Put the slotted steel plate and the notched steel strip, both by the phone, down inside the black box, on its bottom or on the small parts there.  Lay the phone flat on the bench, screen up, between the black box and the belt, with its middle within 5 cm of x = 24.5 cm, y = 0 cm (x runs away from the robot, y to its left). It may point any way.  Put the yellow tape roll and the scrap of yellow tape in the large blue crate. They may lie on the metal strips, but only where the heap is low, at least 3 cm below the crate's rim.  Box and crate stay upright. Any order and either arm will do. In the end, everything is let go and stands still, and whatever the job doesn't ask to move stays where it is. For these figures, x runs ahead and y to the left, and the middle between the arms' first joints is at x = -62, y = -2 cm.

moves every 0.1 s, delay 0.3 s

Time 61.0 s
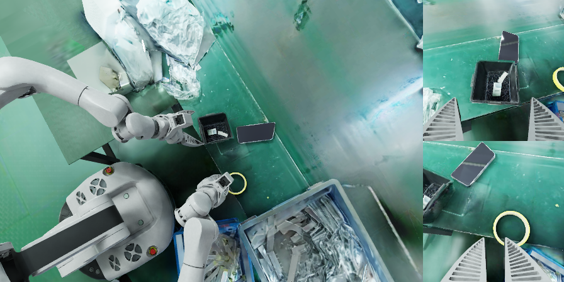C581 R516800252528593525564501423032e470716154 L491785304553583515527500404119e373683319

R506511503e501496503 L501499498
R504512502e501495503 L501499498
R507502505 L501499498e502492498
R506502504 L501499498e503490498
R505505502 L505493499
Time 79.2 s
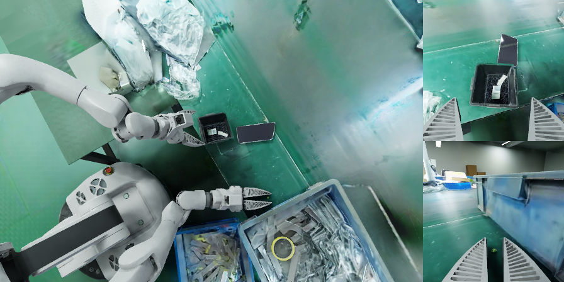C581 R563812234596528501501502400027e453735180 L492784303554583515527499404119e374677318

R498505501
R498505501
R498506500
R498506500
R497506500
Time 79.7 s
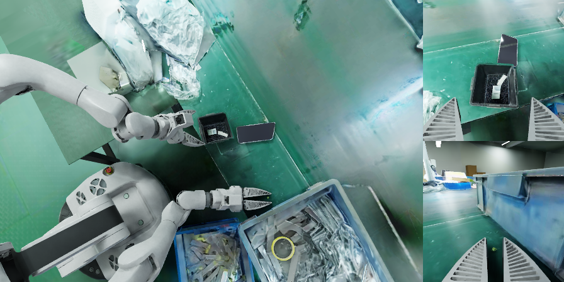C581 R563813234596528501501502400027e452737180 L492784303554583515527499404119e374677318

R500500500500500500500
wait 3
R499495500500500500495
R499489500500500500495
R500492501
R500496502499499500500
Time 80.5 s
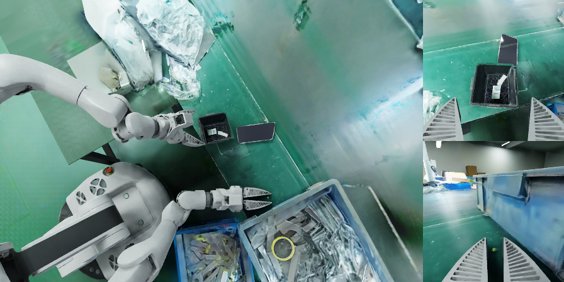C581 R563813234596527501501503400026e452737180 L492784303554583515527499404119e374677318

R499499502e502496501
R500497502
R501497501
R501498501
R501498500
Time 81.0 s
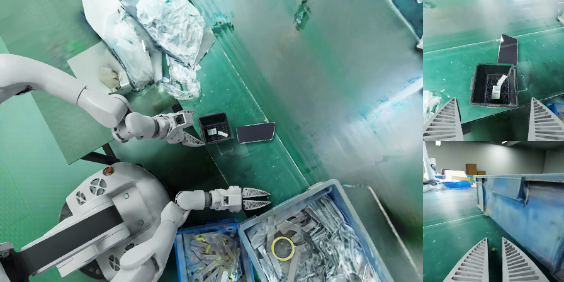C581 R562812234596529501501502400022e455733180 L492784303554583515527499404119e374677318

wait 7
R501501500
R502502501
R500504501
R498506500
R498506500
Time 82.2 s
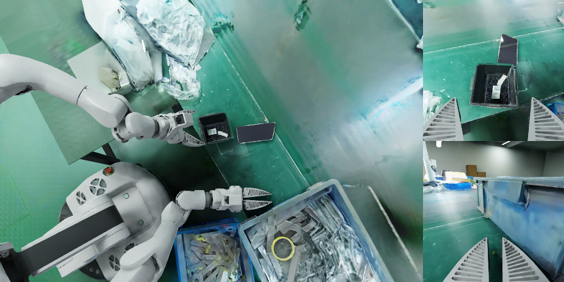C581 R563810234596528502501502400022e455733180 L492784303554583515527499404119e374677318

R499506500
R498507501
R498507501
R498507501
R498506500
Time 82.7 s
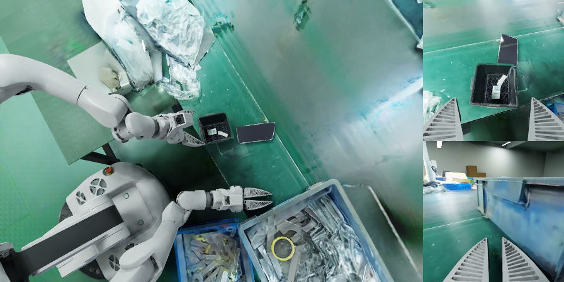C581 R564811234596527502501502400022e454734180 L492784303554583515527499404119e374677318

R497506500
R498506500
R498506500
R498507500
R498507501
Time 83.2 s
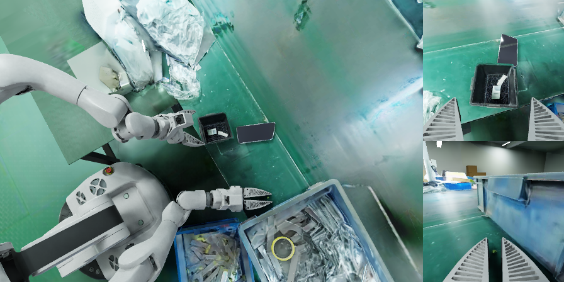C581 R564812234596527502501502400022e453735180 L492784303554583515527499404119e374677318

R498506501
R497506501
R498506500
R498505500500500501495
R498505500500500501495
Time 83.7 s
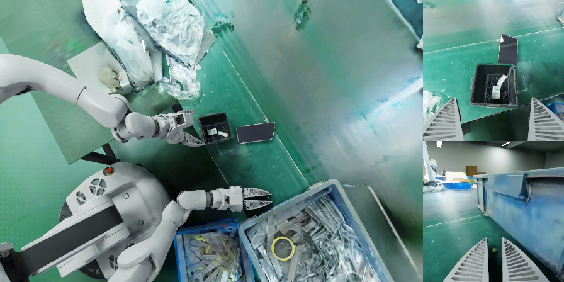C581 R564813234596527502501502400022e452737180 L492784303554583515527499404119e374677318

R497505500499500501495
R497505501499500501495
R498505501500500501495
R498505500500500501495
R498505500500500501495
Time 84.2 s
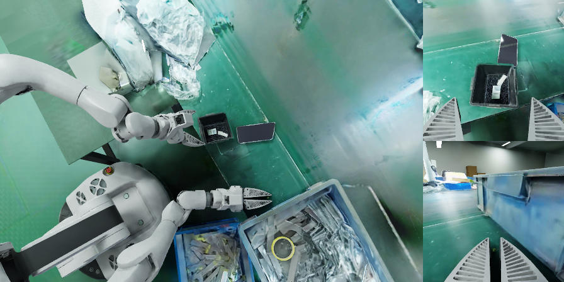C581 R564813234596527501501502400015e451738180 L492784303554583515527499404119e374677318

R498505500500500501495
R497505500499500501495
R497505500
R498505500
R498505500
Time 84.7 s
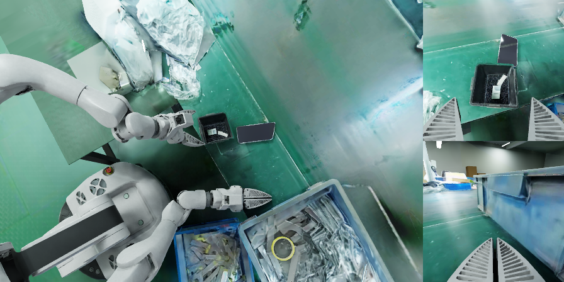C581 R564813234596527501501502400005e451738180 L492784303554583515527499404119e374677318

R498505500500499502509
R498505500
R500500500500500500500
hold
hold
R499503500
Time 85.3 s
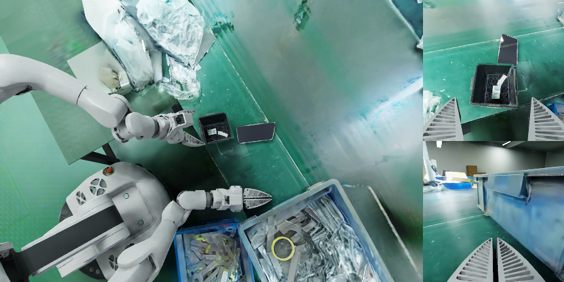C581 R564813234596527502501502400005e452737180 L492784303554583515527499404119e374677318

R499503500
R499502500
R499503500
R498502500500500501516
R497502500500500501516
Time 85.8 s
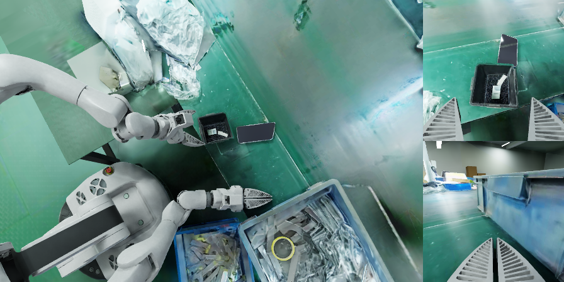C581 R564813234596527501501502400005e451737180 L492784303554583515527499404119e374677318

R497502500500500500510
R497503499
R497503499
R498504500
R498505500
R498506500
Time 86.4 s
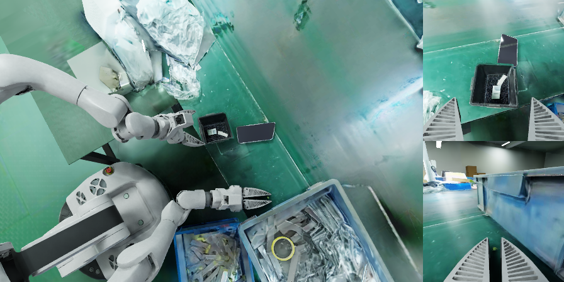C581 R563813234596527501501502400020e451737180 L492784303554583515527499404119e374677318

R498506500
R498506500
R498505500
R498505500
R497506501
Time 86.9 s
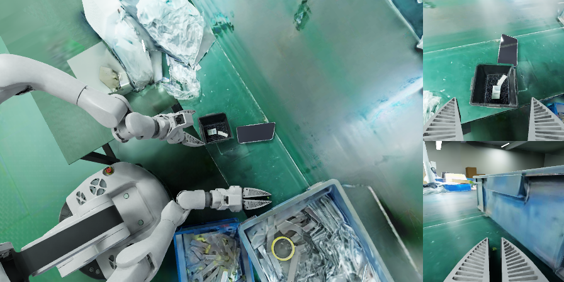C581 R563813234597526501501503400020e450739180 L492784303554583515527499404119e374677318

R497506501
R497506500
R498505500
R498505500
R497505500
R496505500
R496505500499499501495
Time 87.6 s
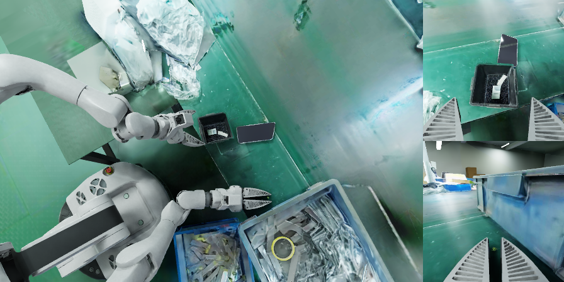C581 R563813234597526501501503400020e450739180 L492784303554583515527499404119e374677318

R497505500499499501495
R497505501499499501495
R497505502499499501495
R497505502499499501495
R497505503500499501495
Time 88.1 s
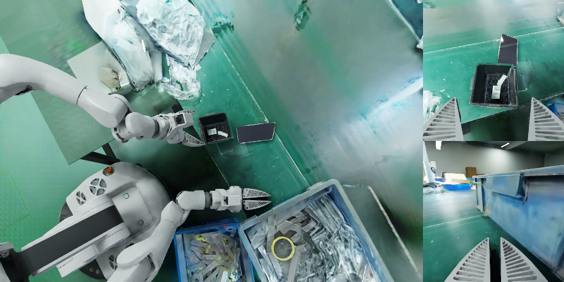C581 R563813234597526501501503400016e451738180 L492784303554583515527499404119e374677318

R497505504500499501495
R497505503499499501495
R497505502499499502495
R497505502499499502496
R497505502
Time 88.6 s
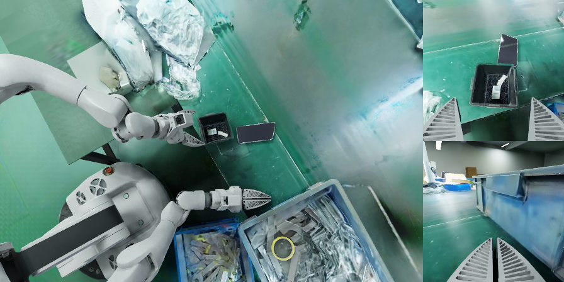C581 R563813234597526501501503400005e451738180 L492784303554583515527499404119e374677318

R497505502500499501509
R497505502
R497505502
R497505502
R497505502
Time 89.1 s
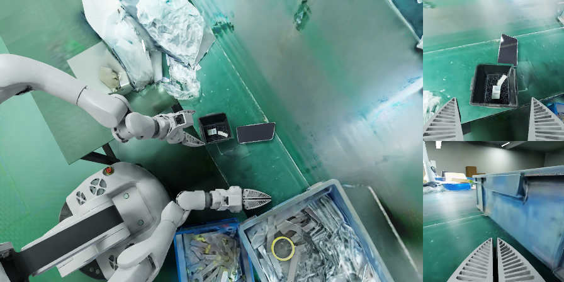C581 R563813234596527501501502400005e452737180 L492784303554583515527499404119e374677318

R497505502
R497505502
R497505502
R497505502
R497501502
R497498502
R498491502
R500484502
R502485503
R503491503
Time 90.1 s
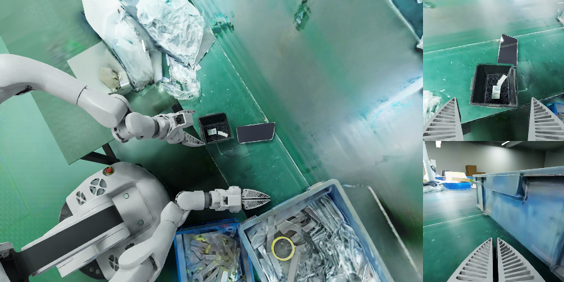C581 R562813234596528502501502400005e453735180 L492784303554583515527499404119e374677318

R501497502
R501498502
R501498502
R501498502
R500498502
R500498502
hold
R501498501
hold
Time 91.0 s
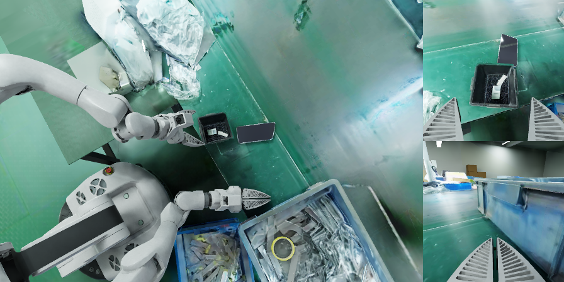C581 R562810234596528502501502400005e458728180 L492784303554583515527499404119e374677318

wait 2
R499489501499499503500
R498479501499499507500
R500461501500498512500
R499451502500497516500
R499444500499497517500
R499443500499497518500
R499448497499497518500
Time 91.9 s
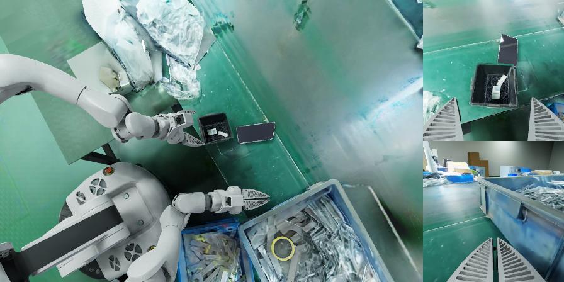C581 R560801234591541504505501400005e467709177 L492784303554583515527499404119e374677318

R500452493499497518500
R502463483499494517500
R504471477498491515500
R506485467497491514500e496487453
R508490466498491512500e496498458
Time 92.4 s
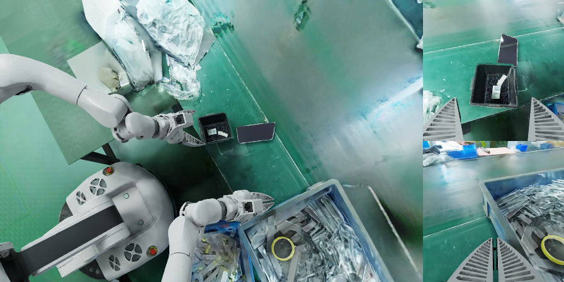C581 R558778232573568509512500401005e473674160 L492784303554583515527499404119e374677318

R506497469498493509500
R506499470498492509500
R507500468497490510500
R508500469497493508500
R506509474497493508500e503512498
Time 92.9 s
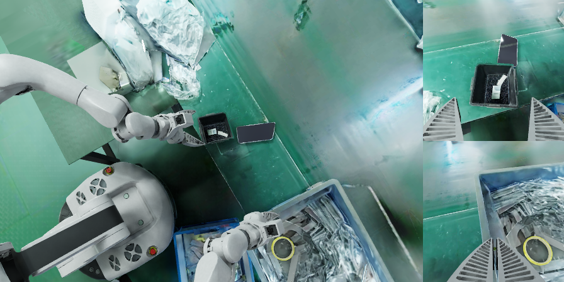C581 R561772218555582516528500404005e470667142 L492784303554583515527499404119e374677318

R506519474497492509500e505519504
R502520479498495507500
R500526490499498503500
R499534497
R501540498
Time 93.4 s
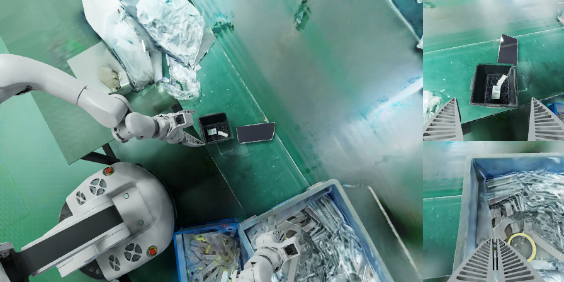C581 R566775204540590519541501409005e471670139 L492784303554583515527499404119e374677318

R500526499
R500526500
R501530502
R500532503e503525506
R500525504e502523505
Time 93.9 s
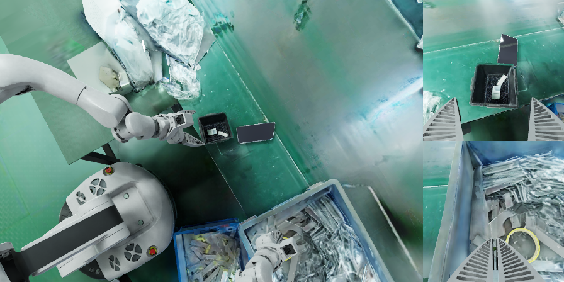C581 R567789202539590519542501409005e472678141 L492784303554583515527499404119e374677318

R499518498
R499514499
R500512503
R499512504
R500510504
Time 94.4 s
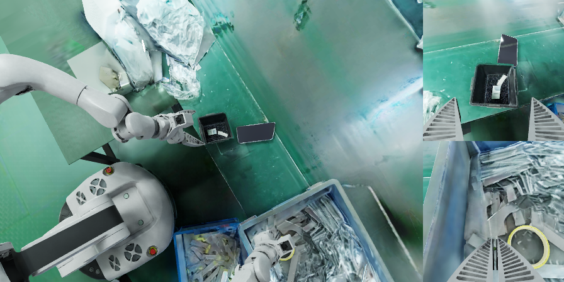C581 R567801202538590518542500409005e473686143 L492784303554583515527499404119e374677318

R500508503
R499507503
R499507504
R500506504
R500506504
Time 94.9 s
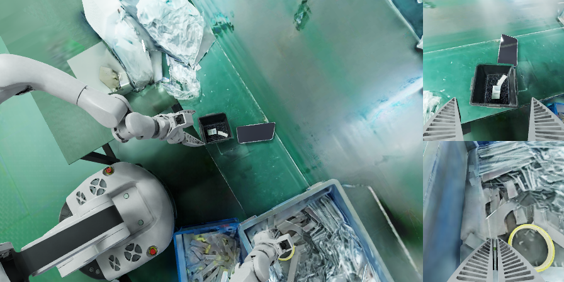C581 R568805202538590518542500409005e474689144 L492784303554583515527499404119e374677318

R499504504
R499502504
R499501503
R499500503
R499500503
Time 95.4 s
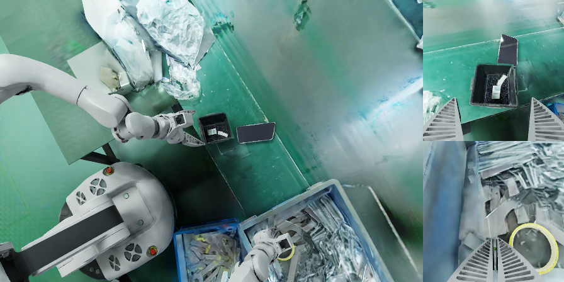C581 R568808202538590518542500409005e474691145 L492784303554583515527499404119e374677318

R499500503
R499500503
R499500503
R499500503
R499500503
R499501502
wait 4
R500500501500500500519
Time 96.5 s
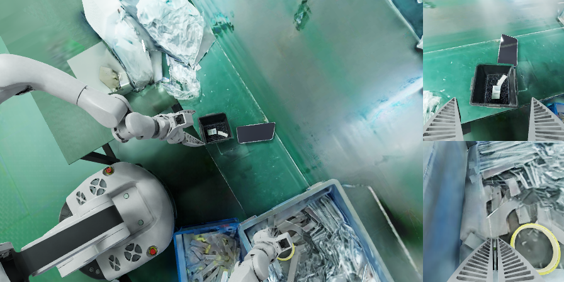C581 R568808202538590519543501410005e474691145 L492784303554583515527499404119e374677318

R500500501500500500519
R500500500500500501511
hold
R498501499
R497501500
R497501500
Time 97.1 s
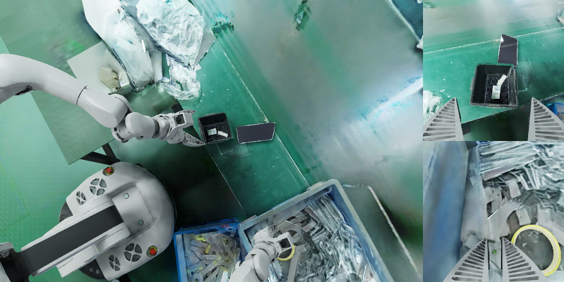C581 R568808203538590519543501410023e474691146 L492784303554583515527499404119e374677318

R496492499
R495482499
R496466498
R495457496
R494451496
R493449496e494478480
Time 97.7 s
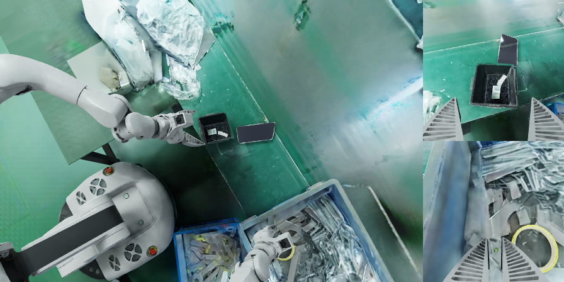C581 R567803203538591519543501410023e473688144 L492784303554583515527499404119e374677318

R491448497e493481480
R489451493
R477459493503498495540
R465465495507495491540
R471478496506496492540
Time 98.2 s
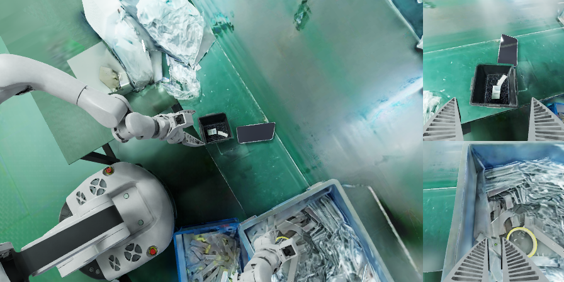C581 R563779201538591519543501410023e471677135 L492784303554583515527499404119e374677318

R485485501505498495540
R492493499503499497540e491511482
R493497498502500498532e493510487
R492499498501500499517
R494499497501499499506
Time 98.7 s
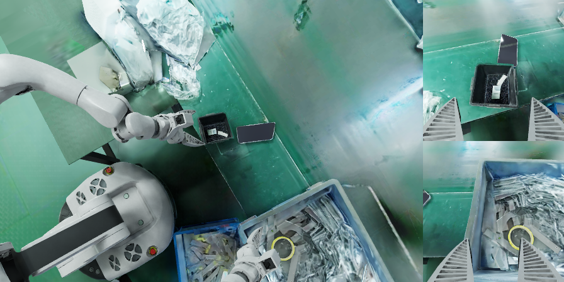C581 R552768200546585527548501413095e462673116 L492784303554583515527499404119e374677318

R495498498
R494498498501500499500
R495499498
R498500499
hold
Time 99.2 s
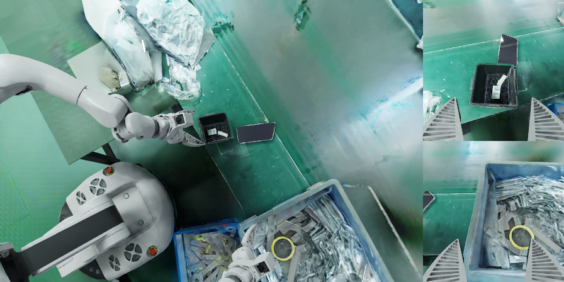C581 R549767199548583529550502413118e459676111 L492784303554583515527499404119e374677318

hold
R500501498
R500501498
hold
hold
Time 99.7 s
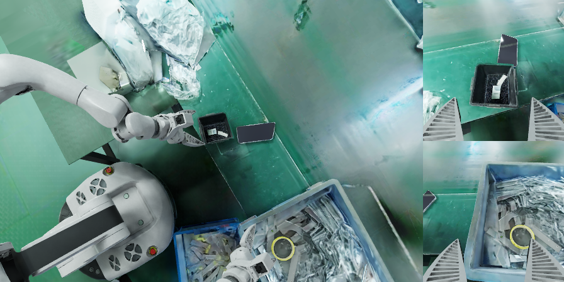C581 R548766199548583529550502413118e458677110 L492784303554583515527499404119e374677318

hold
hold
hold
hold
hold
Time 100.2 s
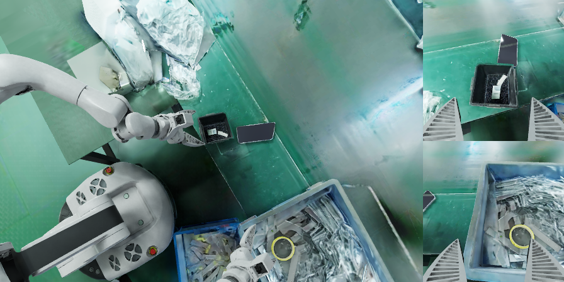C581 R548767199548583529549502413118e458677110 L492784303554583515527499404119e374677318

hold
hold
hold
hold
hold
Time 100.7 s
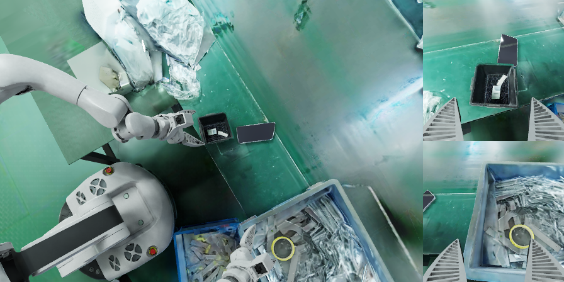C581 R548767199548583529549502413118e458677110 L492784303554583515527499404119e374677318

done
